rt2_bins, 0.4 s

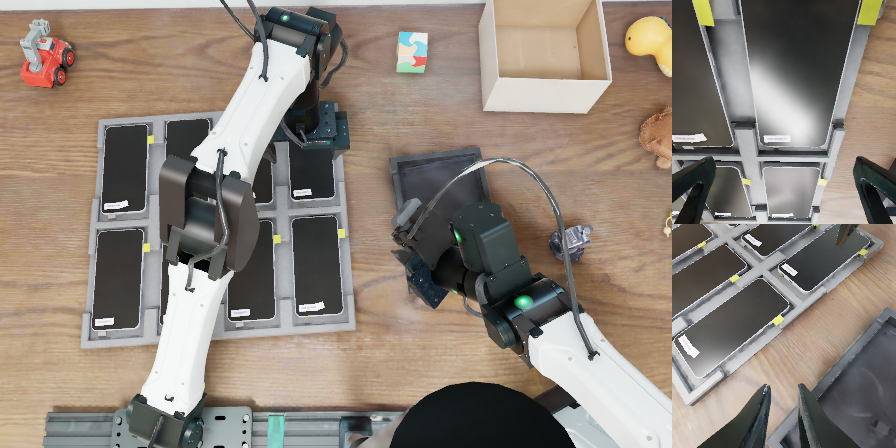R 247 -69 112, 46 57 -68, 77 -64 -2, 19. L 413 78 83, -15 1 -99, 6 -100 -2, 92. Camera 18 15 885, 33 1 -94, 0 -100 -2

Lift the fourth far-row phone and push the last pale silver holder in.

0 128 128 128 128 128 128 200 124 131 139 127 127 127 0
